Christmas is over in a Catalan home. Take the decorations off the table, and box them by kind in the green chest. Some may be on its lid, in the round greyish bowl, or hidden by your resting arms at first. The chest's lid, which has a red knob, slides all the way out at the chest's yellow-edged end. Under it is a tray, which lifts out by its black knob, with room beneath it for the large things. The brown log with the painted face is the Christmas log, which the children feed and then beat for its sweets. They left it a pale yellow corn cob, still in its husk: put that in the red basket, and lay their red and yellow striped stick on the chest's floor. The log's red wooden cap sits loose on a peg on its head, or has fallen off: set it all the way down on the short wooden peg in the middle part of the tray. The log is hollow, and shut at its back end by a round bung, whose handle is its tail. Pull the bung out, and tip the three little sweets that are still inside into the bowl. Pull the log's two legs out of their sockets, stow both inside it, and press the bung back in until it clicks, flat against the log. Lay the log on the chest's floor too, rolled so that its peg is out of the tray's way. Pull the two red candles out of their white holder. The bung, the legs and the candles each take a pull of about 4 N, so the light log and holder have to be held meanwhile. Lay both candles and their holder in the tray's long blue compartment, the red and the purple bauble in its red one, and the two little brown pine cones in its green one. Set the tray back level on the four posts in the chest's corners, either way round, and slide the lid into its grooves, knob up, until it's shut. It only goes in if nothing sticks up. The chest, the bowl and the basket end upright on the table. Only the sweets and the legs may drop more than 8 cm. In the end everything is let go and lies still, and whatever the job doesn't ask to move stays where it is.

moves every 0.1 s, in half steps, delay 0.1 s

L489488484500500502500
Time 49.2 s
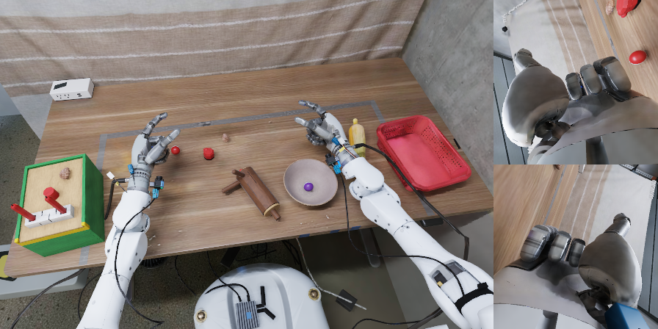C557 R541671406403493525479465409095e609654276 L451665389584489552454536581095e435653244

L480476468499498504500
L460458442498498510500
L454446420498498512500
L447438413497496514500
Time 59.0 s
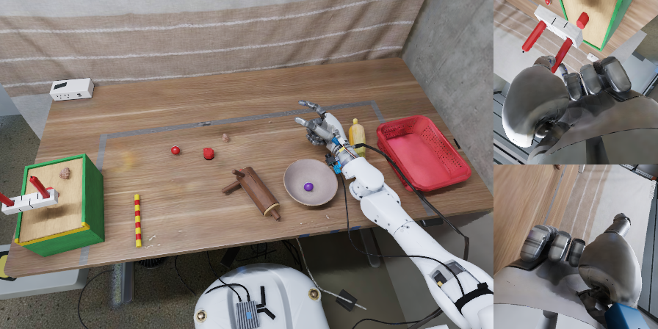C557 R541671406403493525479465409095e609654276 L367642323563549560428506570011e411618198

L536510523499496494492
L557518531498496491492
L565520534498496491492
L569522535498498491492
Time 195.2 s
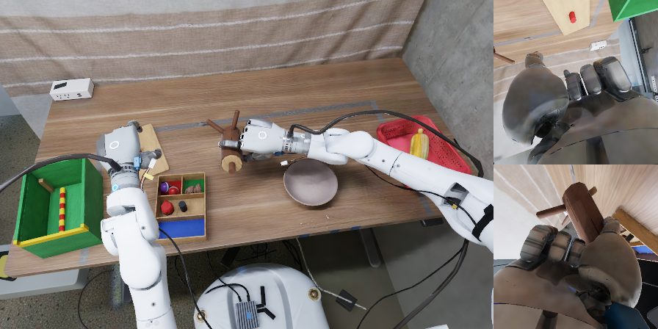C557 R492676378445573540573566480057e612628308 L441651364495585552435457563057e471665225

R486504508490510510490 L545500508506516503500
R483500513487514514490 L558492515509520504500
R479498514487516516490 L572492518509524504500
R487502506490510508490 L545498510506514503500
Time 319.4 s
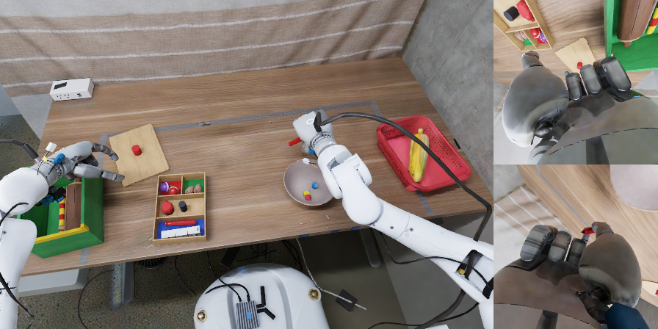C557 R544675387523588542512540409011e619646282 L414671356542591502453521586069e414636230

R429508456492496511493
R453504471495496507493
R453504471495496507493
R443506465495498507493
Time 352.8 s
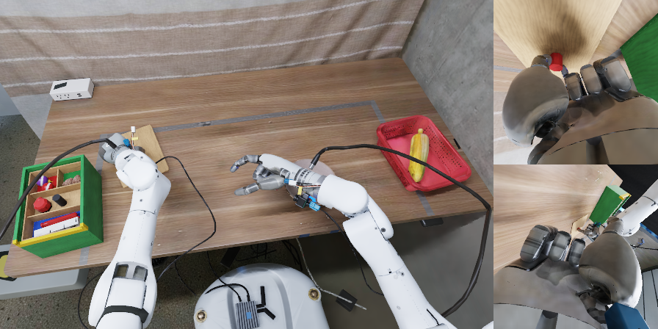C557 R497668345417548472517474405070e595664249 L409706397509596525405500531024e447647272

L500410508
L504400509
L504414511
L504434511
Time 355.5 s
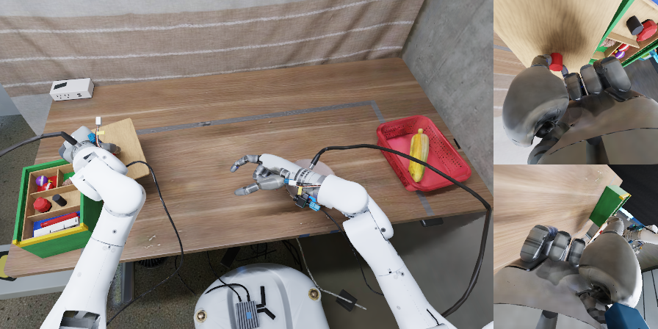C557 R497668345417548472517474405070e595664249 L407669370508597525405499533024e429647251

L494504446e524530449
L496508432
L488504421
L490502443
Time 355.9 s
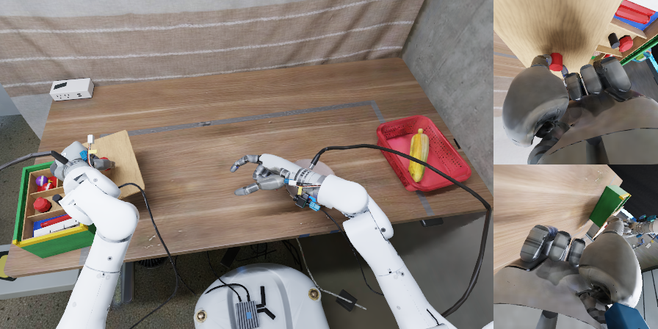C557 R497668345417548472517474405070e595664249 L407669358508597525405499533024e430651239

L490502443e518516446
L492502433e524518435
L490504421
L491504441
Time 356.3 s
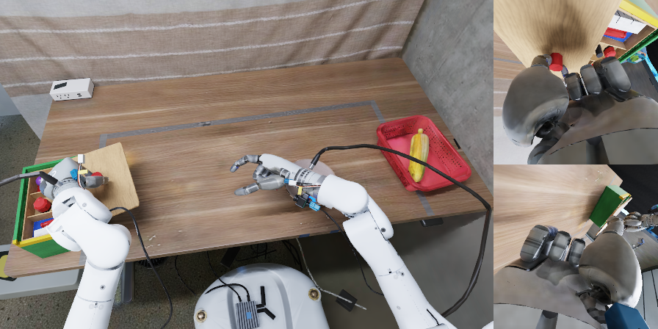C557 R497668345417548472517474405070e595664249 L406669346508597525406499533024e432653228

L490502443
L490500433
L488500422e525500421
L491502441e525504444
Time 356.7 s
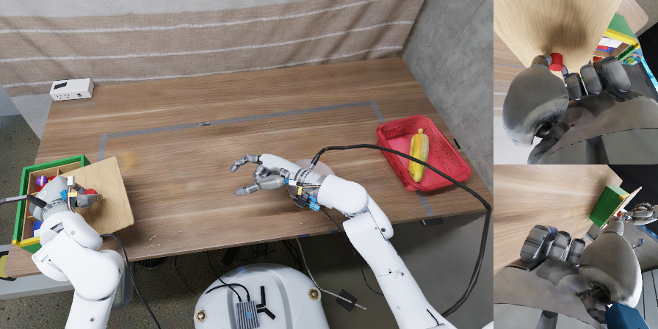C557 R497668345417548472517474405070e595664249 L405669334508597525406499533024e433652215

L486502443
L484500432498500500490
L480500421
L482500442
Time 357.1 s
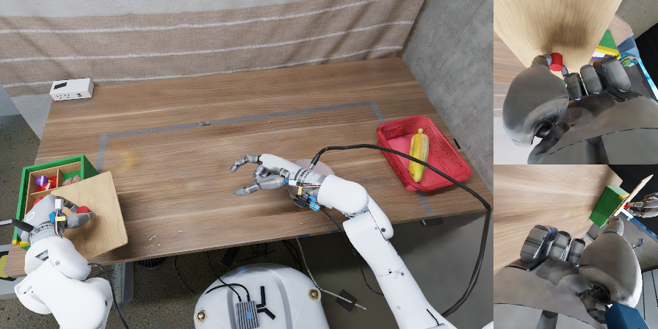C557 R497668345417548472517474405070e595664249 L403669322509597524406500534024e437651202

L480500441
L480500433
L472500422
L476500441
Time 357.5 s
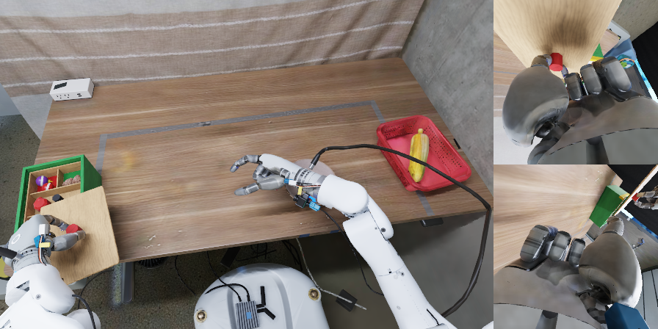C557 R497668345417548472517474405070e595664249 L401669310509597524406500534024e443648190

L475500440
L478500433
L470500419
L475498440
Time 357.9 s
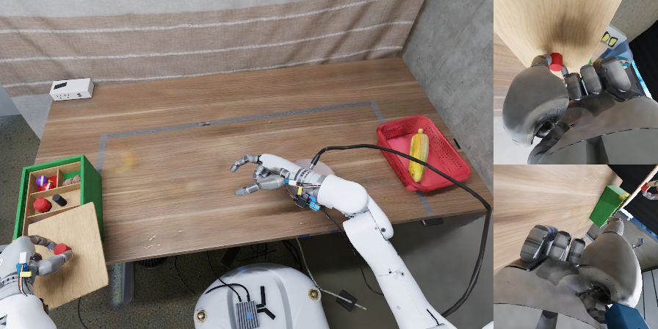C557 R497668345417548472517474405070e595664249 L398669299509597524406500534024e451644179

L476504445
L479508447
L478510443
L479508451496498501490
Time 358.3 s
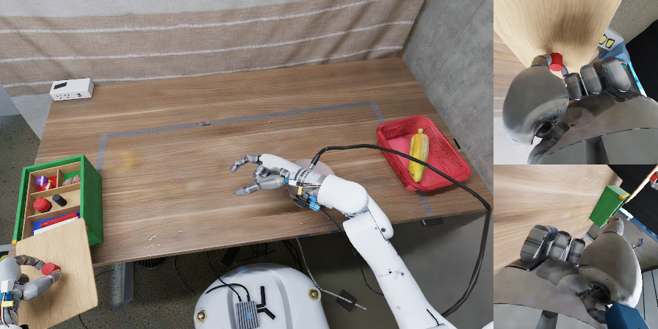C557 R497668345417548472517474405070e595664249 L395670289509597524406500534024e458639171

L483506460
L487510471
L490514480
L491516484
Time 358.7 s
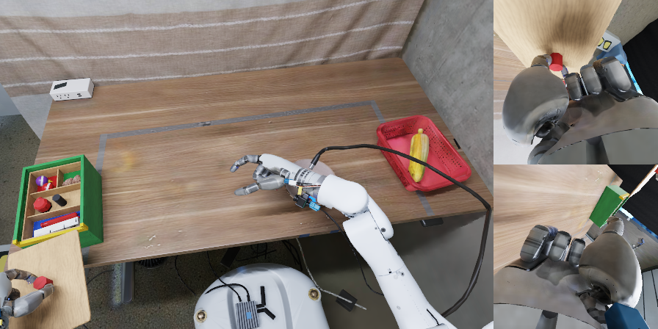C557 R497668345417548472517474405070e595664249 L392671283508597523406500534024e461636167

L490514486
L492514486
L492512486
L494510487
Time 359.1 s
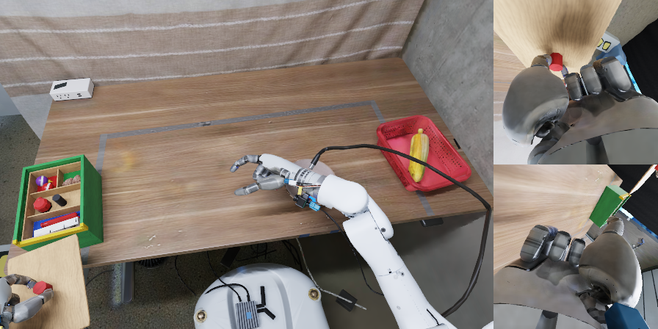C557 R497668345417548472517474405070e595664249 L392674281508597523406500534024e463636166

L494506491
L495502495
L496500497
L496500497
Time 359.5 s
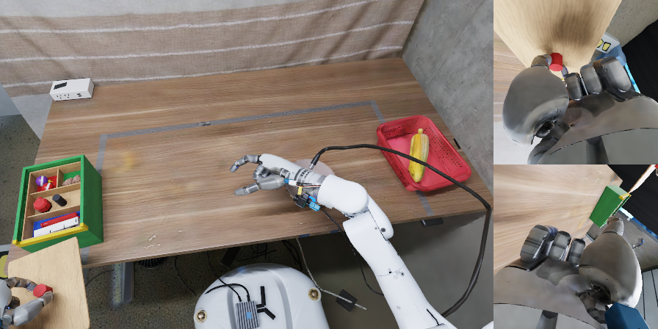C557 R497668345417548472517474405070e595664249 L391675280508597523406500533024e464635166

L496500497
L496500497
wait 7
L501500506
L500500512
L499500528
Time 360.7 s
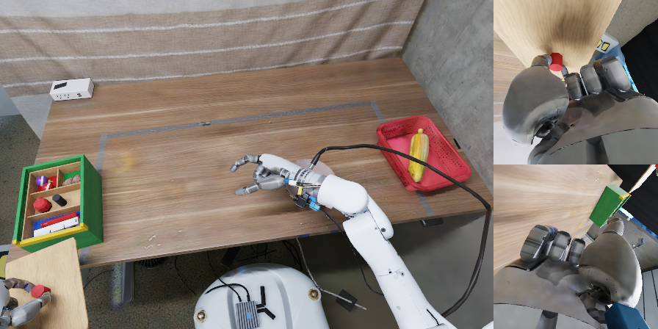C557 R497668345417548472517474405070e595664249 L390675280508597523405500533024e463636166

L495502540
L494504544
L496506542
L501512527
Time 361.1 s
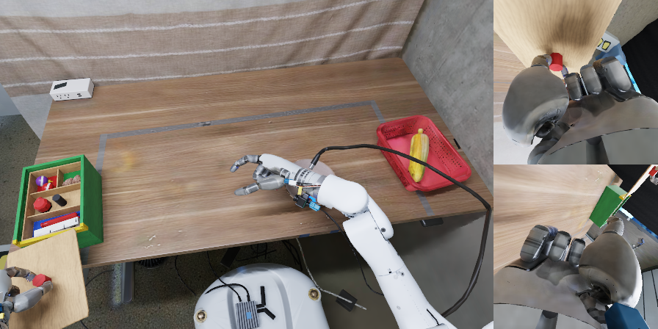C557 R497668345417548472517474405070e595664249 L389676286508597523405500532024e458639170

L507516518
L512514510
L519510510
L512506510502506498490
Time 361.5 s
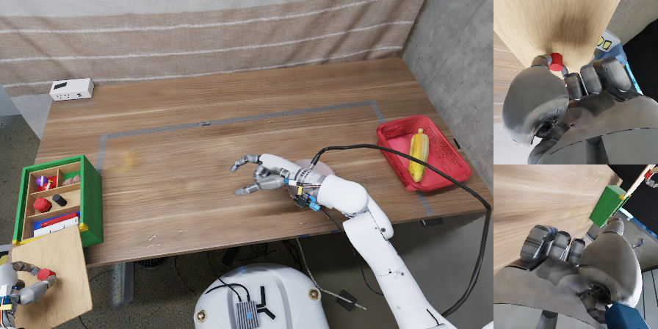C557 R497668345417548472517474405070e595664249 L389678289507597523405500532024e457641172

L504504511502510498490
L488504508500512500490
L486504508500512500490
L489502506500510500490
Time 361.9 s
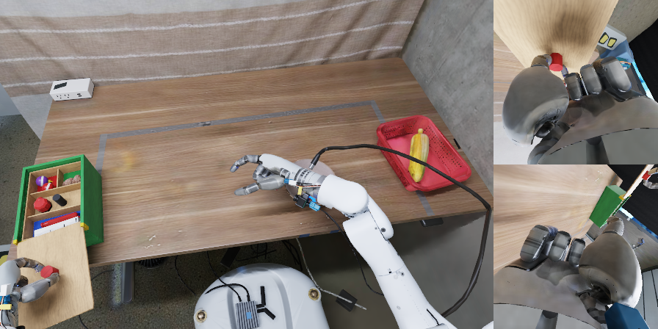C557 R497668345417548472517474405070e595664249 L389678291510597524408500539024e455640173

L489500506500508500490
L488500508500508500490
L488500510502508500490
L490500508502508500490
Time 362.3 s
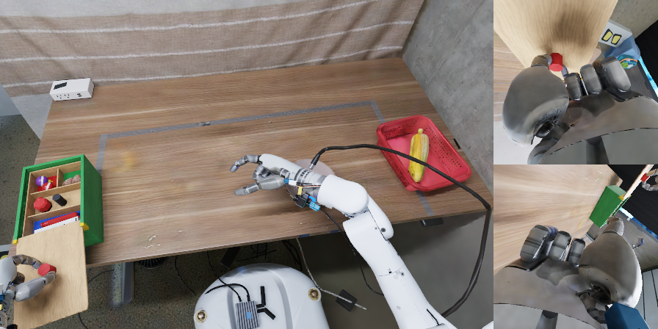C557 R497668345417548472517474405070e595664249 L387678292511597524410500544024e452640173

L491500506500506500490
L493500505
L497500504
hold
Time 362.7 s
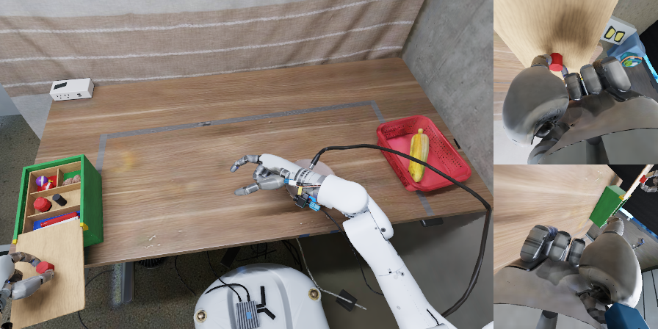C557 R497668345417548472517474405070e595664249 L386679293512596524412500547024e450639174

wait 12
L500498502
L499496504498500500490
L497496507494502499490
L495494513492502499490
L497494518
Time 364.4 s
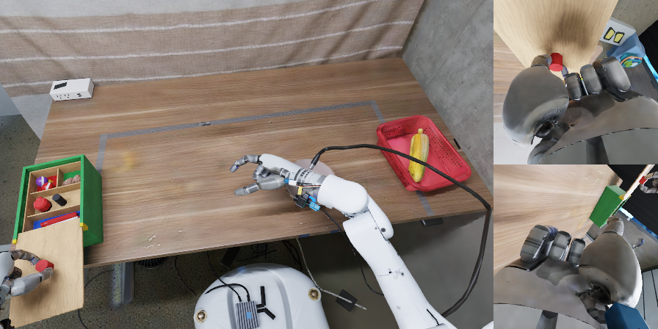C557 R497668345417548472517474405070e595664249 L385678294513597521412501547024e448639175

L496498520
L497500518
L497500516498502500490
L500498510
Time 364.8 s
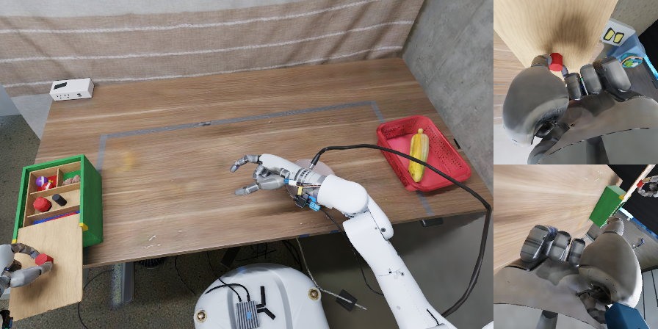C557 R497668345417548472517474405070e595664249 L384678297513597519412502548024e444640178

L500498510
L500500512
L500500512
L500500508
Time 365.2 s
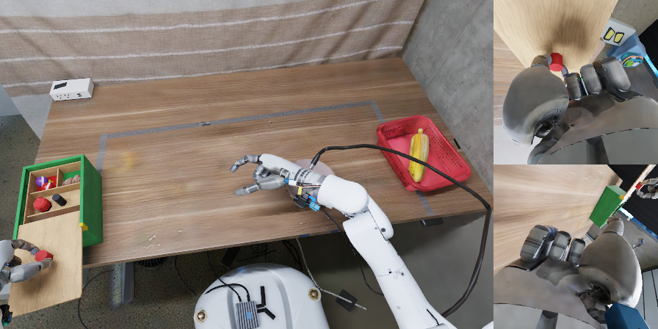C557 R497668345417548472517474405070e595664249 L383677299513597518412503548024e442640180

hold
hold
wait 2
L502500500500500500517
L502500500500500500517
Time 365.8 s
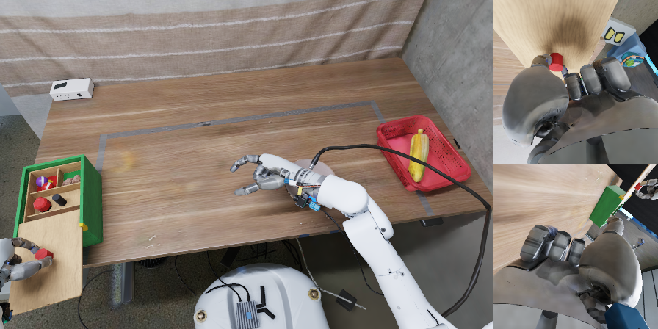C557 R497668345417548472517474405070e595664249 L383677300513597518412503548024e441641180

L502500500500500500515
hold
hold
hold
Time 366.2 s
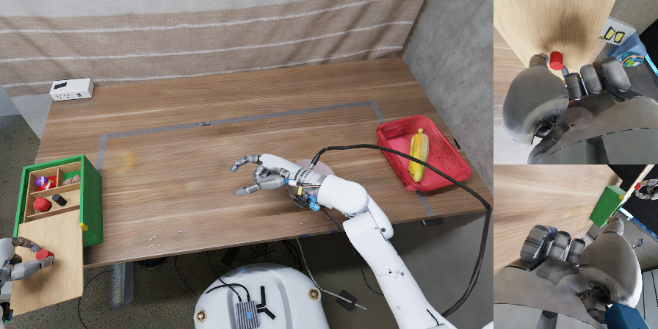C557 R497668345417548472517474405070e595664249 L383677300513597518412503548035e441641180

hold
L480500488
L459500478
L456500496
L469498523
L476496552
